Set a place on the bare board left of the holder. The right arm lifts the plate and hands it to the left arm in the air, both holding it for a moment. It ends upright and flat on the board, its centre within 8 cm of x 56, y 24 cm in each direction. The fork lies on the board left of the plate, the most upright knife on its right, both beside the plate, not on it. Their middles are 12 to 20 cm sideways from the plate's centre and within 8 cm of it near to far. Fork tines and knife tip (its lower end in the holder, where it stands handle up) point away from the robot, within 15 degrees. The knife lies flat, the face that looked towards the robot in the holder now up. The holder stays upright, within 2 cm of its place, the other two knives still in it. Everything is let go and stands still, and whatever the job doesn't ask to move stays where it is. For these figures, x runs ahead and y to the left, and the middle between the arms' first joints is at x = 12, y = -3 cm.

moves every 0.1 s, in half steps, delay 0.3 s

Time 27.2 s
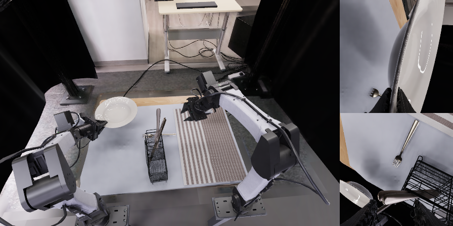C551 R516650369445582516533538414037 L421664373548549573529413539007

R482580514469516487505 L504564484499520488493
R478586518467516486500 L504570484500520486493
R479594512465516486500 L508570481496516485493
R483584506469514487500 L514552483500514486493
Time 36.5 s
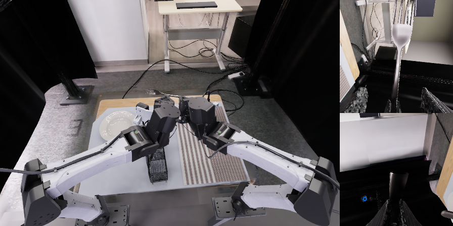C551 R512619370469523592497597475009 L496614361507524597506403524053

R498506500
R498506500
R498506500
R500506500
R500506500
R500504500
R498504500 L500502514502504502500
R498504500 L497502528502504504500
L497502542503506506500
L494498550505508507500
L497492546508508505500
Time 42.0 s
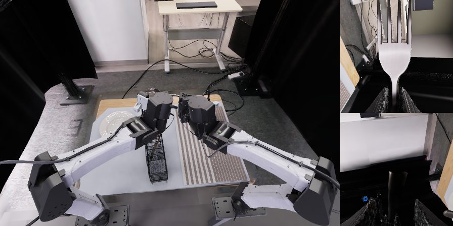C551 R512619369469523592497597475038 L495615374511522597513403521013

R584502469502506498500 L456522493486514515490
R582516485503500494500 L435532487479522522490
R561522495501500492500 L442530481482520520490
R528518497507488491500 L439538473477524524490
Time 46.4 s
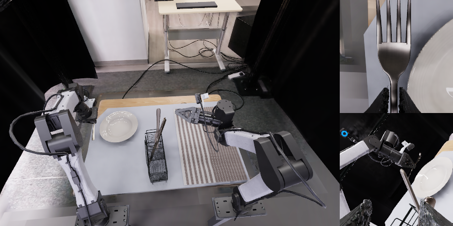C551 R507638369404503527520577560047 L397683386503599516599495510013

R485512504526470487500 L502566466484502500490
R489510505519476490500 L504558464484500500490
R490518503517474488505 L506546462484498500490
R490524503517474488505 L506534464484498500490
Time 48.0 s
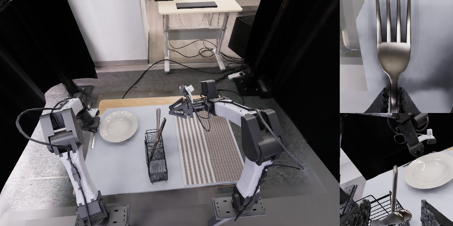C551 R499642375402518492500543590049 L394697382500600506600499507013

R495496491494494503500 L500494504
R497494492494496503500 L500494504
R497496494496496502500 L500494504
R496498496 L500494504
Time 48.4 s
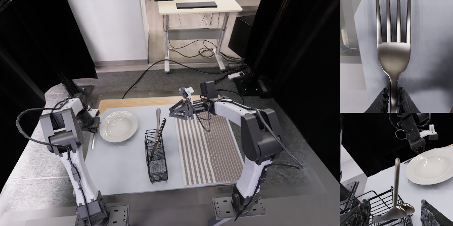C551 R499644374402519490499544590049 L395697381501600505600499507013

L500494504
L500494504
L500494504
L500496504
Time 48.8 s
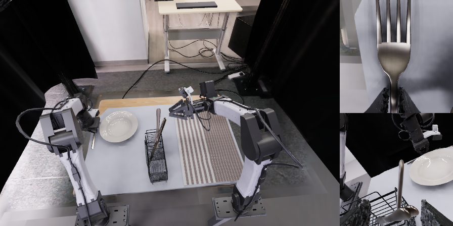C551 R499643373402518488497546589049 L395697381501600505600499507013

L500496502
L500496502
L500496502
L500496502
L500496502
L498496502
L500496502
L500496502
L498496502
L498496502
L500496502
L500496502
R486504500 L500496502500500500514
R472506501 L500496502500500500513
R445510504 L500496502500500500511
R426518510500506500500 L500496502
R432522513498508498500 L500480502
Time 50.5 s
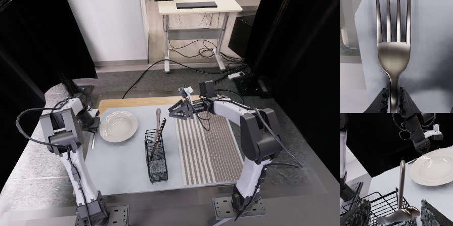C551 R498643373403518487496546589049 L395697381501600505600499507019

R448520516498512498500 L500466502
R473510523500514498500 L502436502
R491506523500514498500 L504414498
R498508518500512498500 L506426497
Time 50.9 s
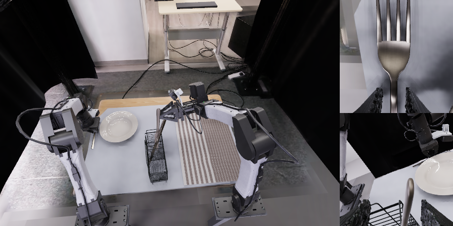C551 R487644371403517483493546589049 L395697381501600505600499507024

R500510514500510498492 L518440486498494496500
R501512512500508498492 L531460475495490491500
R501512512498508498481 L544470469493486487500
R501510510498506498485 L552468470494484485500
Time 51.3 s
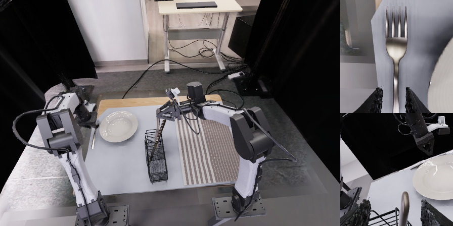C551 R485644372403517485494545589049 L394686382500600507600500508024

R501508508498506498461 L556470468494484483500
R502506504500504498467 L562476465492484481500
R502502502500502500486 L568482463490484481505
R502502500500500500494 L569482461490484481505
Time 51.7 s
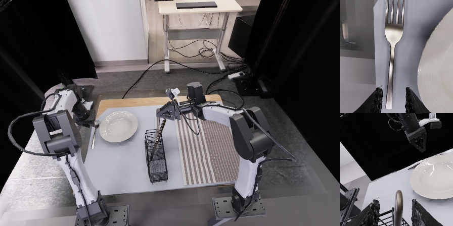C551 R485645373402518487497546589023 L396679379502600507599497516024

R500498502502500500494 L568480463492484481500
R500494502502500500494 L567480463492484481500
R497484506 L565478463492484481500
R497474508504500498494 L564480465492484481500
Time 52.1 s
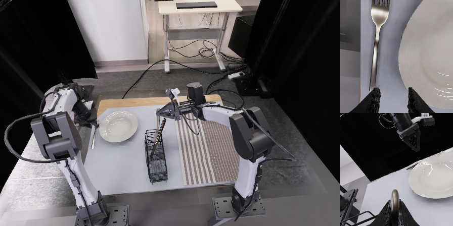C551 R485645373402518488498546589007 L403675375507600506597491524029

R493452505510500499494 L565480463490484481500
R490432503516500498494 L567480463490484481500
R487406494526498499494 L567480463490484481505
R486386484536498498494 L567480461490484481505
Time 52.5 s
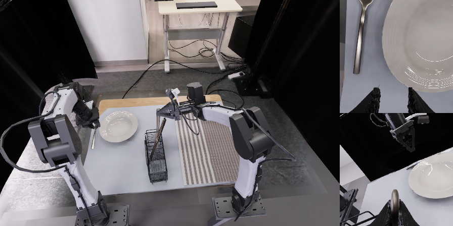C551 R485645374402519489499546589007 L409670371513599506593486533029

R489368473542498499494 L563482463490484481500
R492356461546498501494 L560484464490484481500
R496374461538496502494 L551490472492488483500
R497380455536496502494 L549492471492490483500
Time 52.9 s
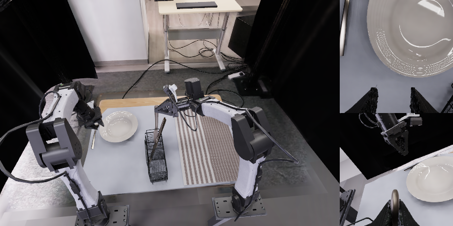C551 R483640375403523490501542591007 L416665367518598506589481541033

R499384454534496500494 L549490471492490483500
R499388452532496500494 L549492471492490485500
R502376450534500504494 L554486470492490485505
R504372448533506508494 L558484466490488483505
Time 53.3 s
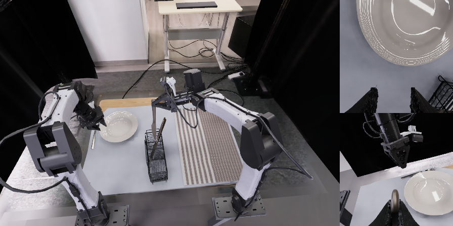C551 R481626371403525494501528596007 L420661364523597507585476548033

R507384458526516515494 L560482464490486481500
R510394469520524522494 L563480463490484481500
R512412483511534529494 L563480461490484481500
R513424495506540535494 L563480463488484481500
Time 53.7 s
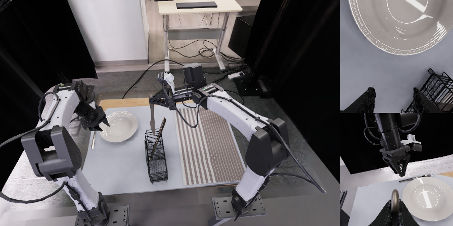C551 R480616366404527499503517598007 L425658362527596508580473553038

R509422505506544539494 L563480463488484481500
R511412507507546543494 L561482462488484481500
R515402510509548545494 L561484461488484479505
R519400510511550547494 L561482462488484479505
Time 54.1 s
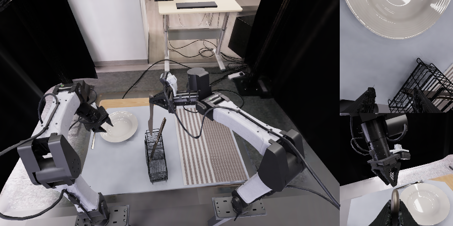C551 R481613364403521513517518597007 L432653357532594510574469560038

R523404513511552549494 L560480464488484479500
R528410515511552549494 L560480464488484481500
R532416518511554549494 L560482464488484481500
R538418518511556549494 L558482464488484481500
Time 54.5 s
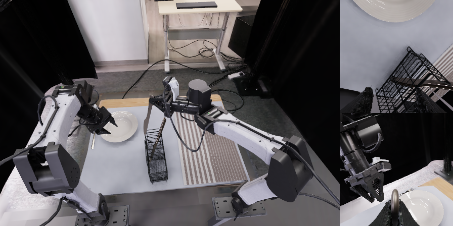C551 R481613365407511534536525590006 L438648353537592512566465566042

R542420519511556549494 L558482464488482481500
R546422519513556550494 L558482464488482481500
R550428520513558550494 L558482468488482481505
R550438522511558549494 L557482472488484481505
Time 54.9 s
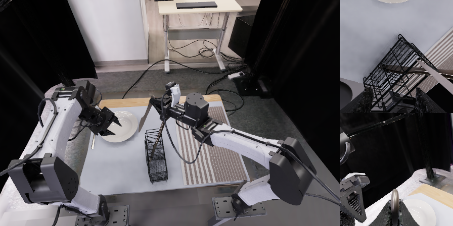C551 R482616367417502555553533578006 L445643349542590514558461572042

R548452523507558549494 L560478489488482479505
R547466527505558547494 L560476503488480479500
R549474528503556545494 L563470529489476477500
R550476524503556547494 L566458554493474475500
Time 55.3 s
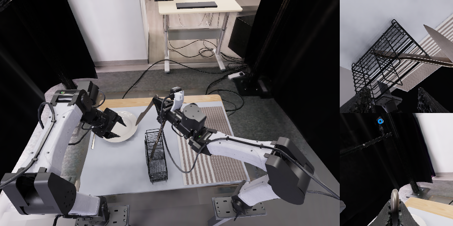C551 R486616369433492574566541564006 L452638345546587517548459578047

R545464515506542539494 L553464552496480479500
R541464511506538537494 L551474568496482479505
R539464510506536537494 L552480576494482479505
R533472510504534535494 L558472589496482479500
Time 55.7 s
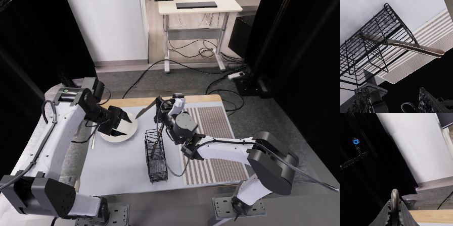C551 R489621372455487589574550545006 L459633346551584519535460585049

R525472507505528531494 L560468593498482480500
R522460504507522529494 L557470587498484480500
R518450502509518529494 L551478580496484481500
R512446501509514527494 L547484570496488483500
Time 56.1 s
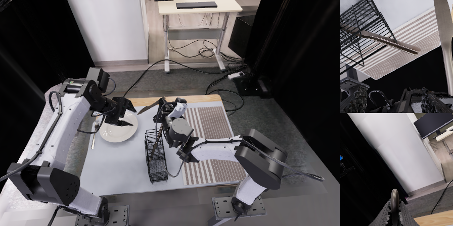C551 R493624374472485595576557531006 L464628355555581522523460589054

R508448501509510523494 L542490559498492486500
R504448498510506521494 L535496544499496488500
R500450498510502519494 L534500540499498490500
R498450498508500517494 L534500540499500490500
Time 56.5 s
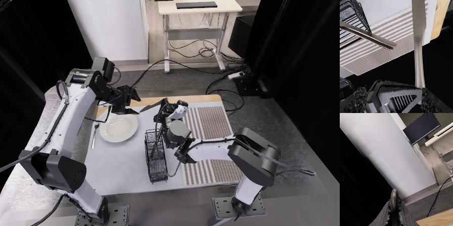C551 R495626375481485597576560524006 L468624363557578526513460591054

R496452498508500515494 L536500542501500490500
R496452498508500515494 L534502540501500490500
R496458496507498513494 L534502538501500490500
R498474496505498509494 L534500542501502490500
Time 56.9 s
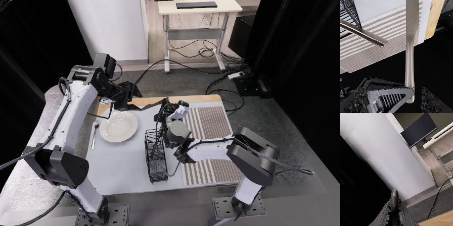C551 R496625375485484597575562522006 L470621367558576528507460592054

R500486498 L534502542501502492500
R502490498 L530506536501504492500
R502492498 L529510525501504494500
R502492498 L526512521501506494500
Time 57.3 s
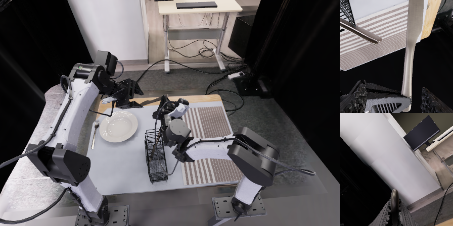C551 R495621375485480597571566524006 L471620370559575530504461592054

R502494498 L526512521503506494500
R502494498 L526512523503506494500
R502494498 L526512523503506494500
R502494498 L522512521500506496500
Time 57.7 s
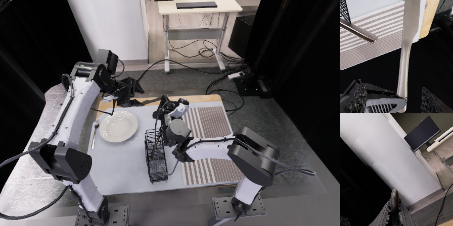C551 R495620375485480597571566524006 L472620371559575530502461592054

R502494498 L514512516
R502494498 L507504509
R502496498 L502492502
L500490498
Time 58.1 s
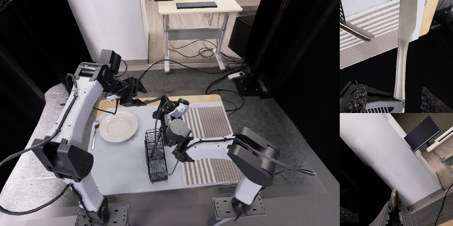C551 R495620375485480597571566524006 L474621373561574529504461592054

L498492498
L498494498
L498496498
L498498496
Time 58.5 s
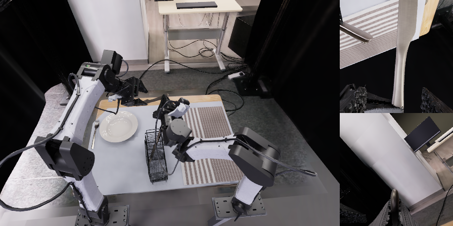C551 R496620375486479597571566525006 L475622374562573529504461592054

hold
hold
hold
hold
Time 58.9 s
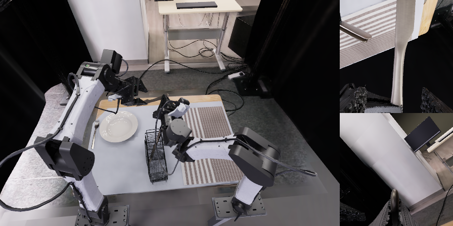C551 R496620375486479597571566525006 L475621374562573529504460592054

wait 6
L508510503500502496500
L515518508501506492500
L525526515502508486500
L530522519504510482500
L532518522506510483500
L528512521508508485500
L526512521506508487500
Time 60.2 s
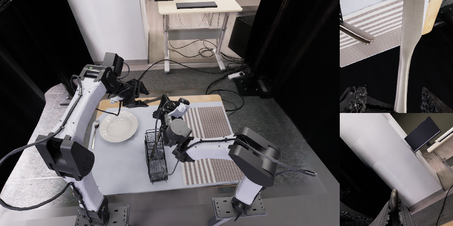C551 R496620375486479597571566525006 L477625374564572526504463593054

L522512521505506489500
L522514519503506490500
L522520517501504492500
L522522517501504494500
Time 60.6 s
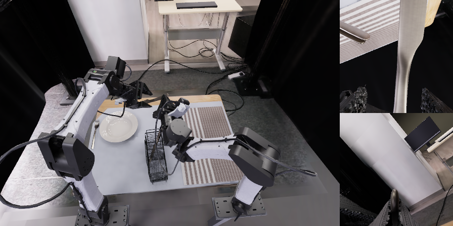C551 R496620375486479597571566525006 L480627376569567525505460592054

L518522516499502494500
L512520515
L508520515
L507518513496500498478
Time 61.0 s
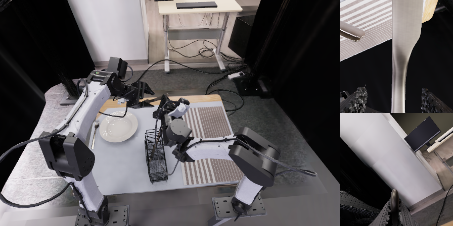C551 R496620375486479597571566525006 L482628377572565525506458591054

L507518511496500498478
L507518511494498497488
L505518511
L503518508
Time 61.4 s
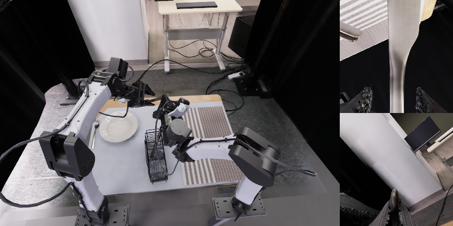C551 R496620375486479597571566525006 L482628377572564525506457590044

L504514504
L502506502498500500467
L500500500500500500467
L500498498500502500487
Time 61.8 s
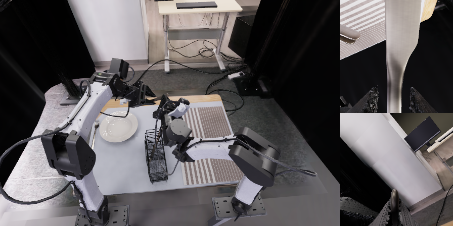C551 R496620375486479597571566525006 L483630378573564525505459591032

L500500498500502500487
L500498498500502500487
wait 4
R500500502500500500526
R500500502500500500526
R500500502500500500520
R498502502 L498490500
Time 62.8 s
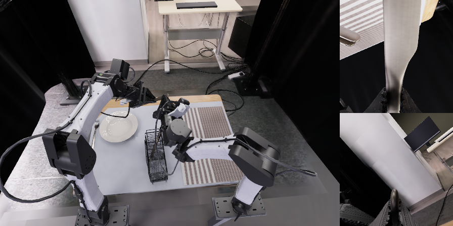C551 R496620375486479597571566525006 L483630379573564525505459591014

R498504502 L500486500
R498504502 L500486502
R500508484 L500488502
R504512468 L500490500
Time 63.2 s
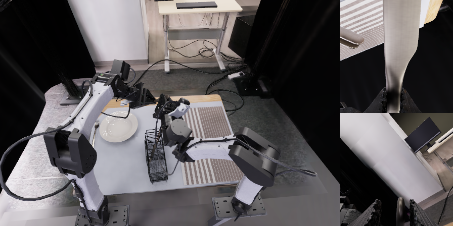C551 R496619374486479597570567525029 L483632378573565523506461592014

R516520443498504498506 L494498503504502502490
R532526429498508498506 L489504505505506507490
R532520449500510496500 L489504505505506507490
R536510480500514496506 L478528514506512515490
